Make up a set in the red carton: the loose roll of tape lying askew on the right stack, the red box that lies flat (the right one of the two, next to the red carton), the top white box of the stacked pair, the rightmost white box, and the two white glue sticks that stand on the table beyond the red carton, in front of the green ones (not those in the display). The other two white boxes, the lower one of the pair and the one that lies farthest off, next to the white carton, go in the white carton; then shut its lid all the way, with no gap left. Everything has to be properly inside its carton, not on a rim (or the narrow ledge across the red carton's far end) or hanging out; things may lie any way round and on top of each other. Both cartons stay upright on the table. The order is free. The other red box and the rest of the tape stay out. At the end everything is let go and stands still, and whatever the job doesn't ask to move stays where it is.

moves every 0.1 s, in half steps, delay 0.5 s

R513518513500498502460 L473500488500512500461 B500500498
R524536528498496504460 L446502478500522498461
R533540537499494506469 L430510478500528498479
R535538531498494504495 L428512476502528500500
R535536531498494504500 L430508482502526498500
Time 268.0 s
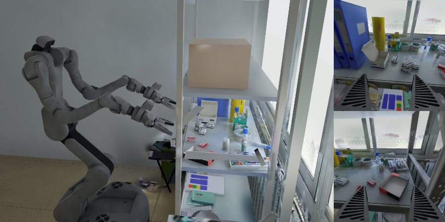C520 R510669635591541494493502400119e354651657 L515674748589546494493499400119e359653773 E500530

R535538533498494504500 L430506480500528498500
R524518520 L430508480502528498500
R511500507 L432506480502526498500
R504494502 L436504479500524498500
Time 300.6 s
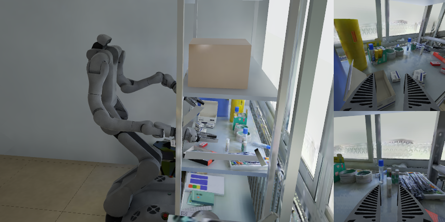C520 R575690644598518501501501400045e409660660 L560675756571542444438501422078e418650825 E500530

R542498500
R524494500
R510496501498500498460
R504498502498500500460
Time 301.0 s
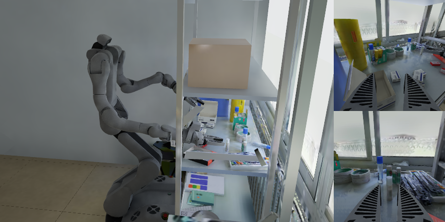C520 R587694644598518501500501400045e420658662 L560675756571542444438501422078e418650825 E500530

R500498502498500500474
R500498500498500500484
R498502498498500500484
R498502498498500500484
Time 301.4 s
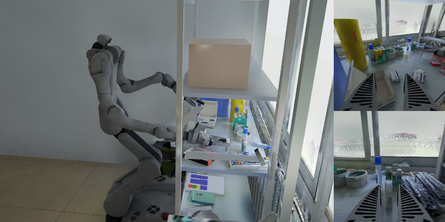C520 R592694644598517500500501400026e428656664 L560675756571542444438501422078e418650825 E500530

R494482499
R488462499
R474460496
R463468495
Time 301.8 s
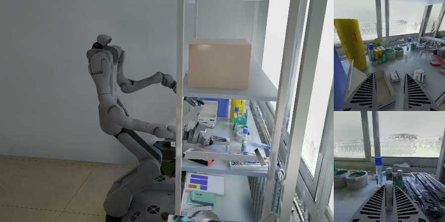C520 R593694644598517501500501400017e427656664 L560675756571542444438501422078e418650825 E500530

R457472496
R457472496
R472486496
R488500497
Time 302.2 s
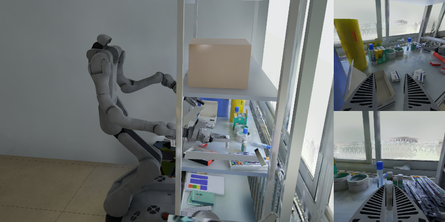C520 R591687645599517501501500400017e424657662 L560675756571542444438501422078e418650825 E500530

R496506496
R498504496
R498502496
R498502496
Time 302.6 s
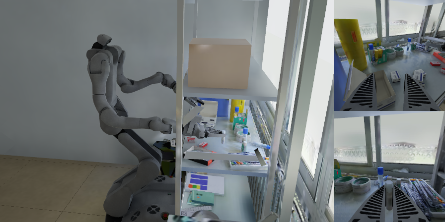C520 R584681645599517501501500400017e416659660 L560675756571542444438501422078e418650825 E500530

R498502496
hold
hold
hold
hold
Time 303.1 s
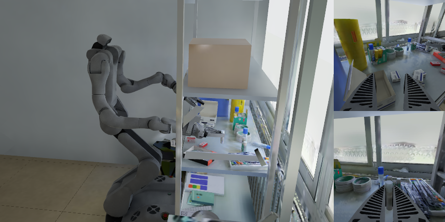C520 R584681645598517501501500400017e415659660 L560675756571542444438501422078e418650825 E500530

R487502487489500509490
R472502476475500518490
R465502469468500521490
R465506471468500521490
R466510473470500523490
R466508473470500523490
R465508471468500523490
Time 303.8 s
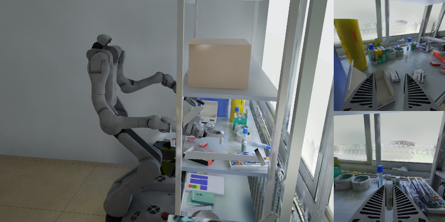C520 R581682642597523499500494400017e414658657 L560675756571542444438501422078e418650825 E500530

R467506471468498521490
R469502468468498521490
R471502468468500521490
R471502468470500521490
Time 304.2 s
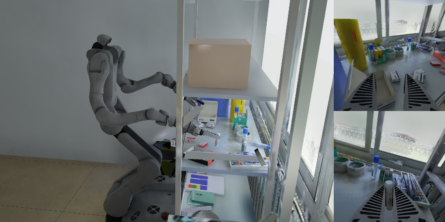C520 R574683636593537492503474404017e411656649 L560675756571542444438501422078e418650825 E500530

R473498466469500519490
R473498466467500519490
R473500466468500521490
R475508466471500518490
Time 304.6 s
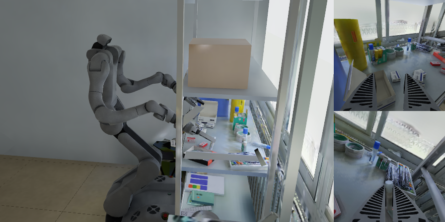C520 R567687630586549484509454411017e412653642 L560675756571542444438501422078e418650825 E500530

R481510469477500514490
R490508481485500507490
R499510488492500503490
R503516492
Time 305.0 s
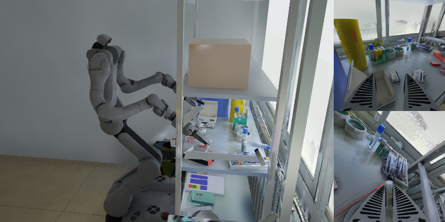C520 R559690625577557472518439423017e415650636 L560675756571542444438501422078e418650825 E500530

R506516496
R504516500
R502516502
R502514502
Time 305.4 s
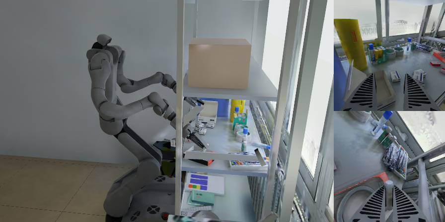C520 R556694621573559466522433430017e417648634 L560675756571542444438501422078e418650825 E500530

R502514502
R502512500
R502512500
R502506500498500500516
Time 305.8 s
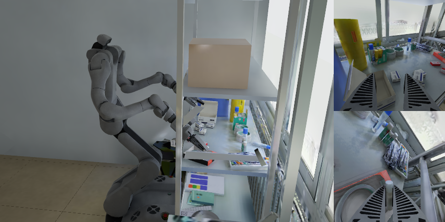C520 R556697620573559466522432430017e416648634 L560675756571542444438501422078e418650825 E500530

R502502502498500500516
R502498500498500498515
R504496498
R504498500
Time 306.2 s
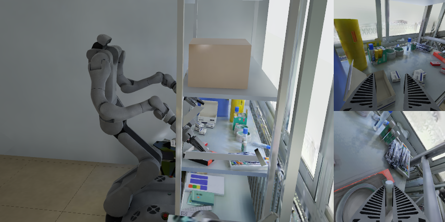C520 R556699620573559466522432430017e416649635 L560675756571542444438501422078e418650825 E500530

R504496500
hold
hold
hold
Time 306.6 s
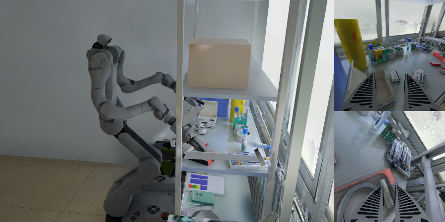C520 R556700621573559466522432430031e416649635 L560675756571542444438501422078e418650825 E500530

hold
hold
hold
R488488505
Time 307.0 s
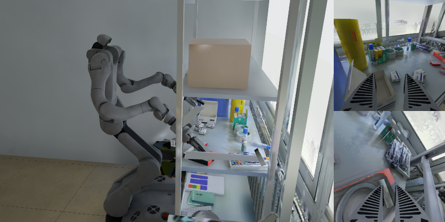C520 R557699620573559466522432430031e415649635 L560675756571542444438501422078e418650825 E500530

R477476510
R469470509
R465472511
R472468520508496503527
R476466530518490504527
R485480535526486504516
R488502545531484505500
R490512551535482505500
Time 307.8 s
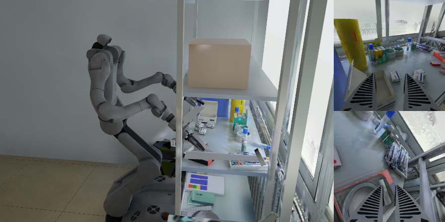C520 R552692624574558467522432430037e413648633 L560675756571542444438501422078e418650825 E500530

R490512549535482505500
R488516545535482505500
R490514545535482505500
R490512545535482505500
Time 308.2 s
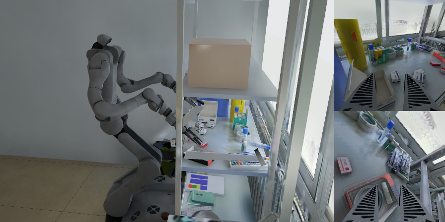C520 R550688630575564482529444422058e410646629 L560675756571542444438501422078e418650825 E500530

R492510545535482505500
R494506525520490502500
R496504520518492502500
R495504531522490504500
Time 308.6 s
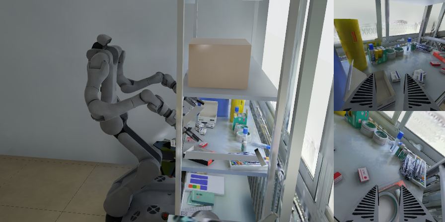C520 R549689640574567508541465416058e407644626 L560675756571542444438501422078e418650825 E500530

R498500526522490502500
R503492514514494499500
R503492512512496499500
R501494516512496501500
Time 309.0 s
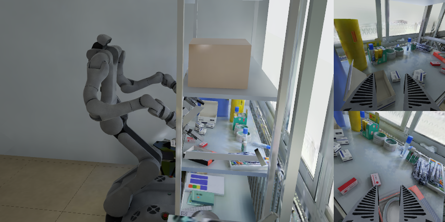C520 R548690647571566526549481415058e406643625 L560675756571542444438501422078e418650825 E500530

R501494516512494501500
R501494518512494501500
R501494518512494501500
R500494518514494501500
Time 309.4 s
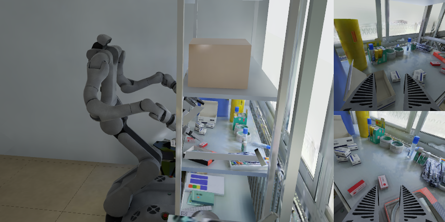C520 R547691650568563537554491416058e407643625 L560675756571542444438501422078e418650825 E500530

R501494512510496499500
R501496508
R501496508
R500496506
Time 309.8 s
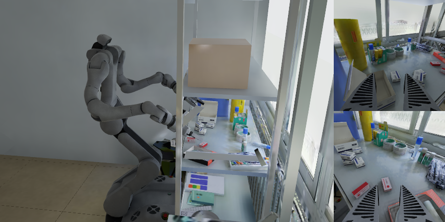C520 R547691653566561544557497418058e408643625 L560675756571542444438501422078e418650825 E500530

R500496506
R500496504
R500496504
hold
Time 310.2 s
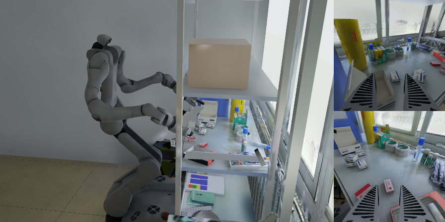C520 R547691654566559547558500419058e409643625 L560675756571542444438501422078e418650825 E500530

hold
hold
hold
R515518511
R532536523
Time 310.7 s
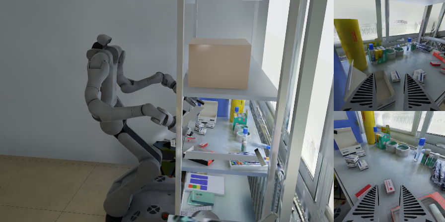C520 R547691654566559547558500419058e409643626 L560675756571542444438501422078e418650825 E500530

R546538522
R550532520
R546534516
R539538513
R527524506
R516510501
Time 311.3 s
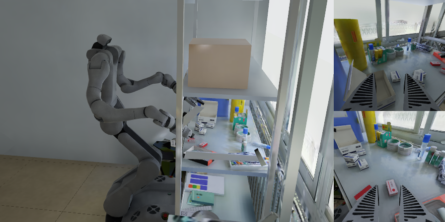C520 R551697659564559549559502419058e413645629 L560675756571542444438501422078e418650825 E500530

R510504495498500498460
R505504494498500500460
R503502494498500500460
R500502496498500500479
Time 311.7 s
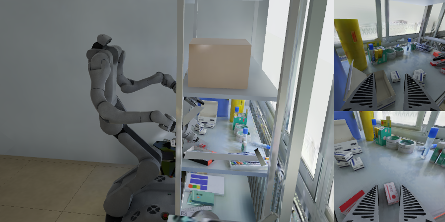C520 R557704663565559549559502419058e419647633 L560675756571542444438501422078e418650825 E500530

R500504496498500500480
R500504496498500500480
R496474496
R494444499
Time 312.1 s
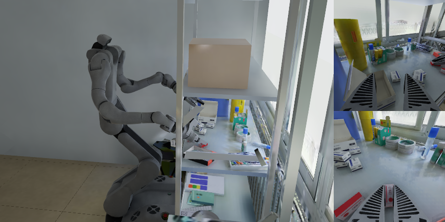C520 R559704663565558549559501419021e420647634 L560675756571542444438501422078e418650825 E500530

R490426501
R484430503
R488460501
R494490499
